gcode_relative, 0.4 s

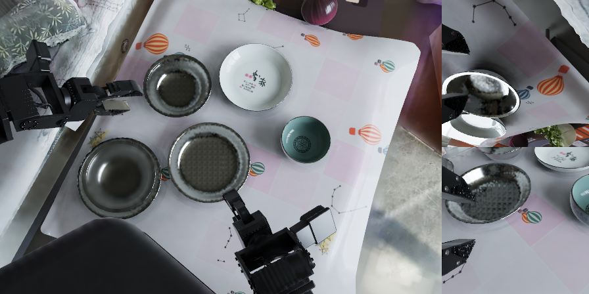R 262 1 77, 36 44 -82, -53 -63 -57, 25. L 391 305 75, 54 -46 -70, 54 -45 71, 23. Camera 167 -12 902, 23 10 -97, 41 -91 0

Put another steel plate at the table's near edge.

T1 G91 G1 X8.8 Y14.3 Z-29.5 A0.0 B0.0 C0.0 S25.2
T2 G91 G1 X0.0 Y0.0 Z0.0 A0.0 B0.0 C0.0 S23.0
